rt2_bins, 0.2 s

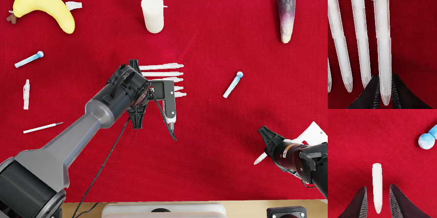R 183 -286 47, -1 0 -100, -76 -65 1, 21. L 327 60 41, -2 2 -100, -100 -5 2, 10. Camera 257 -10 853, 5 0 -100, -2 -100 -1

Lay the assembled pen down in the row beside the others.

0 128 128 128 128 128 128 199 128 130 118 128 128 128 255
